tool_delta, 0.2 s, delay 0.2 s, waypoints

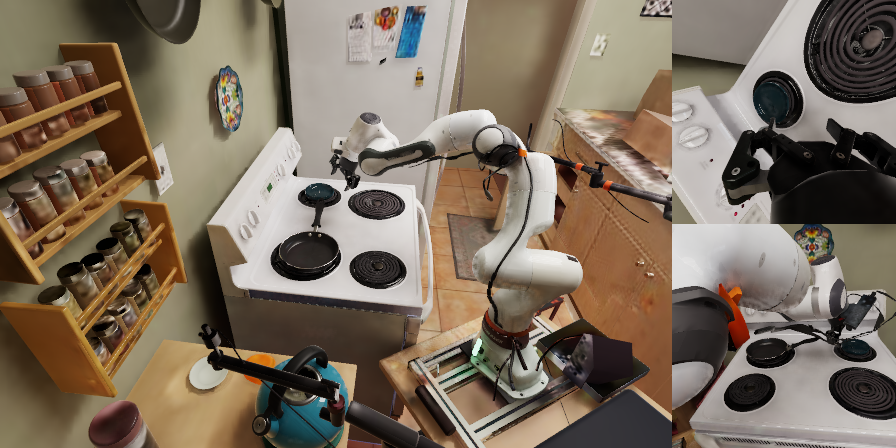R 15 726 1322, -29 90 33, 58 44 -68, 89. Camera 847, 0 58 82, 100 0 0

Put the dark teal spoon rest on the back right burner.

R500501497499500499499
